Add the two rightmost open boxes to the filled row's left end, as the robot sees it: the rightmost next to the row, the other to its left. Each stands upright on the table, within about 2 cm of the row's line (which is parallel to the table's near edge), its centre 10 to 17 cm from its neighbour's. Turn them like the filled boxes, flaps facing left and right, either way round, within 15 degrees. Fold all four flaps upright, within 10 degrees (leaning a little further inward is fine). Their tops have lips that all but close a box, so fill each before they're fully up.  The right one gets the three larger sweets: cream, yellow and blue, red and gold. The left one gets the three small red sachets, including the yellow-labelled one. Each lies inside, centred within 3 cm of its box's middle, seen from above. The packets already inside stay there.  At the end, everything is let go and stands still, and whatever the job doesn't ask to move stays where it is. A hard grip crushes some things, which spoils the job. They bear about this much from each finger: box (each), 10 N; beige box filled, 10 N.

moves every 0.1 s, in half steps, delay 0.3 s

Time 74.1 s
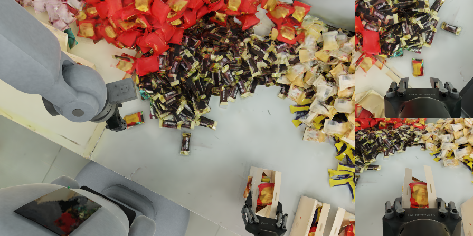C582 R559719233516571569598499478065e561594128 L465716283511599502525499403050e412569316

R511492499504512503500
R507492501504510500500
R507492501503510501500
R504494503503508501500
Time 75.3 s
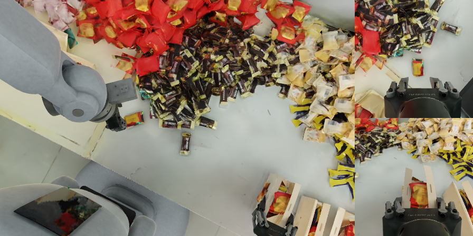C582 R567720228530571564591499458065e561594127 L465716283511599502525499403050e412569316

R496492511
R495494509
R498494505
R500496504
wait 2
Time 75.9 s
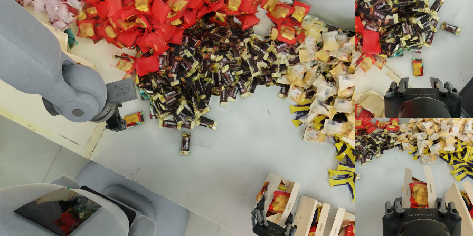C582 R566719229530570565591500458065e560594127 L465716283511599502525499403050e412569316

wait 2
R500514500 L503522501
R500526500 L505544502
R498536496 L505556502501502502500
R500536496 L506556504
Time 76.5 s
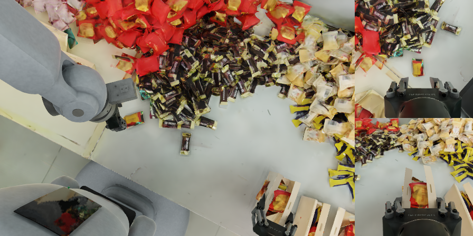C582 R566720229530570565591501458065e562595129 L466718283511599502525499403050e414572317

R500528496 L506556504e510564522
R500520496 L507558505500502500500e504570522
R501516497 L508550503
R501516497 L508542503
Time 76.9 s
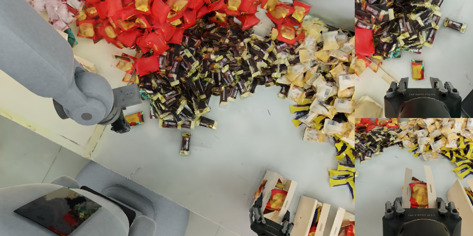C582 R566725229530570565591501458065e566598133 L466730283510599503524500403050e418581320

R503516496 L507538501
R502516495 L504536500e498546510
R501510497499500498518 L504520503501502502495e491532509
R499508494497500499518 L503506501498500501495
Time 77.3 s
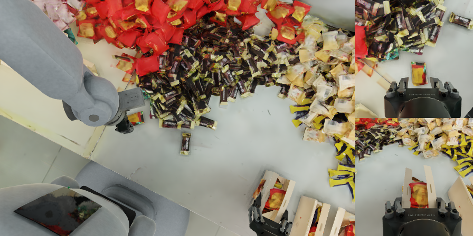C582 R566728229530570565591501458065e569600135 L468738284511599502523500403050e419590323

R499504494498500501513 L507498501499500498495
R500504496 L503498501500500500495
R501502497 L502500499500500500495
L502500499500500500495
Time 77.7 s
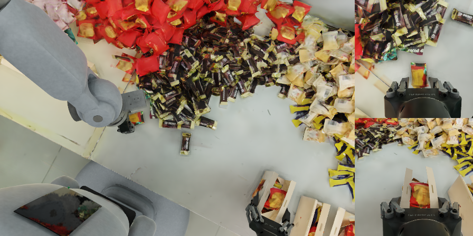C582 R566728229530570565591500458082e569601136 L468740284510599502523500403046e418594324

L502500499500500500495
L502500499500500500495
L502500499500500500495
L500500500500500500495
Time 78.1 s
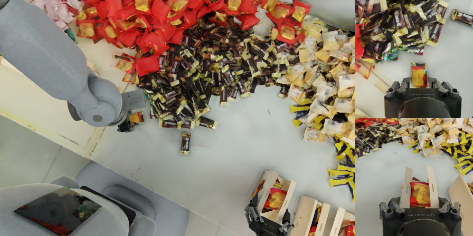C582 R566728229530570565591500458082e569601136 L468740284510599502523500403040e418594324

L500500500500500500495
L500500500500500500495
L500500500500500500495
R504486503 L493486495500500500508
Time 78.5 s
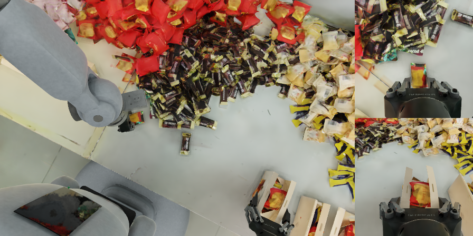C582 R566729229530570565591500458082e569601136 L468740284510599502523500403036e418594324

R506472508 L486474489
R509454523502500499520 L481452493
R511444532502500499520 L482436500
R513442540503500501515 L482422504
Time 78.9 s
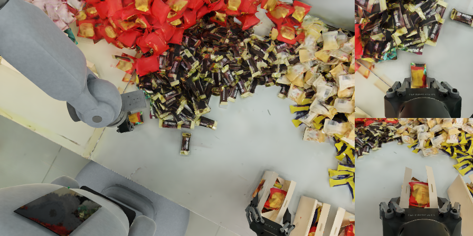C582 R567727229530571564591500458082e567599134 L467738283510599502523500403036e416591323

R515442541e481480484 L479416503
R513452536e489484492 L483428501
R506464526 L487442502
R502482513 L493468499
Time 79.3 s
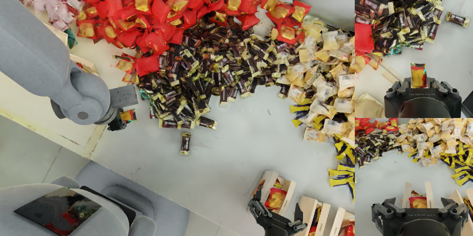C582 R570717236530571564590500457101e562596129 L463724284510599502523500403036e409581322

R499490507 L499488498
hold
hold
hold
